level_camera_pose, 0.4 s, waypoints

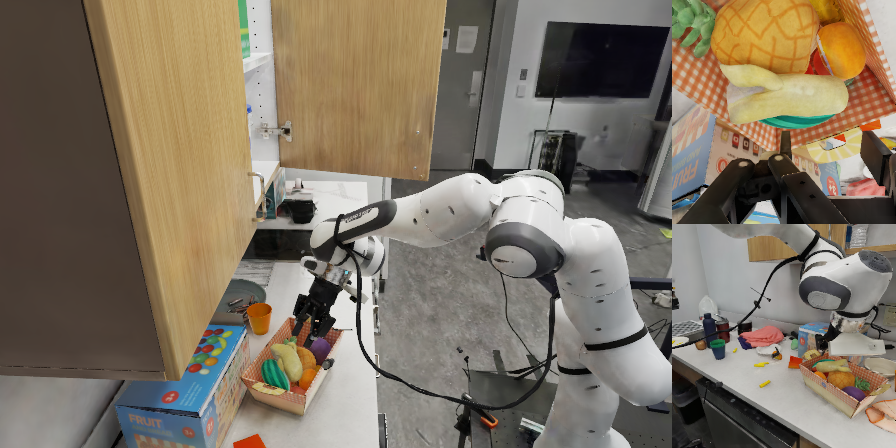R -88 747 887, -43 84 -34, 59 -2 -81, 54. Camera 925, 0 43 90, 100 0 0
R478687472457584466559498419054

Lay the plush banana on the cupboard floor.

R479687468443582490507492401070
